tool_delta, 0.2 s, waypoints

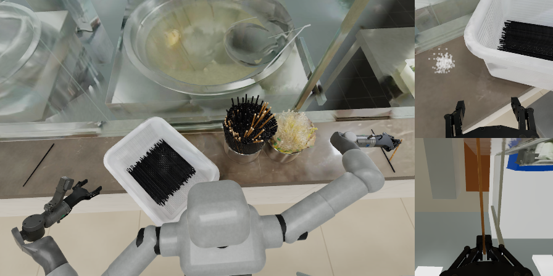R 868 894 423, 100 9 2, -3 4 100, 4. L -539 938 239, 31 59 74, 92 1 -39, 72. Camera 1112, -2 89 45, 100 2 0

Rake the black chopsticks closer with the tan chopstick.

R502508432499501500496
